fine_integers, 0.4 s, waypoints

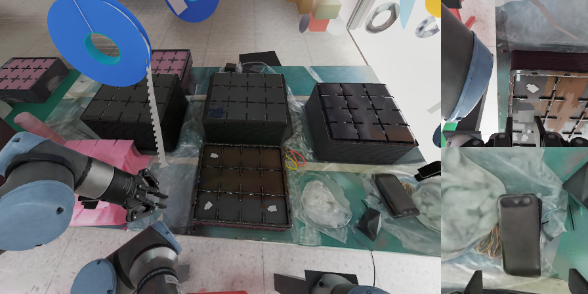R 363 -623 181, 0 0 -100, -16 99 0, 87. L 208 201 255, 3 -49 -87, 100 6 0, 25. Camera 76 -1 764, 53 9 -84, 8 -100 -5
36347,-62333,18121,-2499,31282,12,8685,20776,20113,25523,18677,19851,-4869,2513

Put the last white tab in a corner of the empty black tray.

36330,-62336,18095,-2503,31278,9,8760,20123,17791,26484,17828,20493,-4647,1
